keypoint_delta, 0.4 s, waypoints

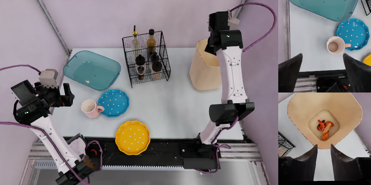R 336 593 578, 45 65 62, 82 -1 -57, 26. L -373 654 387, 7 58 81, 100 -1 -9, 86. Camera 943, -3 86 52, 100 4 0

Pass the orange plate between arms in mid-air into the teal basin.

R422558396426542467425553485 L500500500500500500500500500
